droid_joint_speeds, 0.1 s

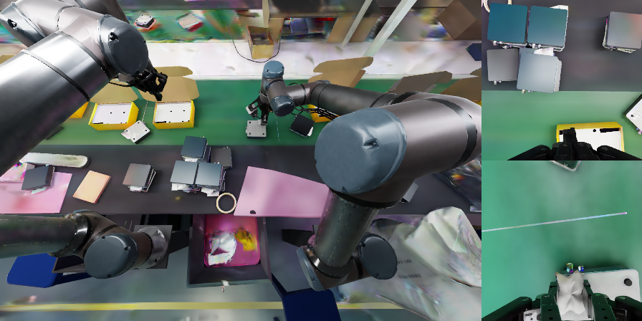R joints 103 -58 93 -126 -90 -71, 600 -114 37, 0 0 -100, -99 10 0, 30. L joints 66 -89 92 -93 -90 -23, 509 300 314, 0 -1 -100, 1 100 -1, 0. Camera 82 4 753, 37 0 -93, 0 -100 0

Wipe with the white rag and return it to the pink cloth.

[0.01, -0.11, 0.18, -0.07, 0.00, 0.01, 1.00, 0.00, 0.00, 0.00, 0.00, 0.00, 0.00, 1.00]
